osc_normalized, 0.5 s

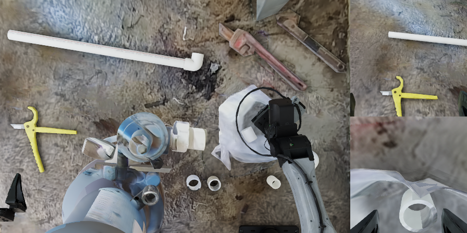R 399 -197 57, 21 -11 -97, -63 -77 -5, 59. L 273 511 306, 84 0 -55, 1 -100 2, 98. Camera 497 129 1060, -10 -4 -99, 2 -100 4

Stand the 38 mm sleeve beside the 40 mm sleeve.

[0.000, -0.004, -0.018, -0.004, 0.006, 0.000, -0.22, 0.000, 0.000, 0.000, 0.000, 0.000, 0.000, -1.00]
